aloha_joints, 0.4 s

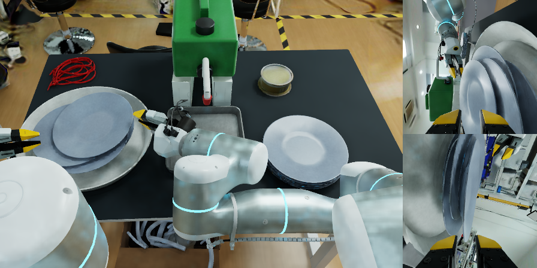R joints -20 55 -77 110 -18 128 -131, 718 195 107, 50 82 -28, -6 36 93, 24. L joints 87 103 44 92 5 18 130, 638 469 114, 39 -89 -22, -14 18 -97, 23. Camera 57 38 845, 63 -2 -78, -2 -100 1
[1.520, 1.795, 0.762, 1.599, 0.088, 0.308, 2.269, 0.17, -0.345, 0.952, -1.345, 1.927, -0.321, 2.242, -2.280, 0.17]

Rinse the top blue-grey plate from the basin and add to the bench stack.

[1.520, 1.795, 0.762, 1.599, 0.088, 0.308, 2.269, 0.17, -0.303, 0.938, -1.365, 1.882, -0.310, 2.228, -2.288, 0.17]
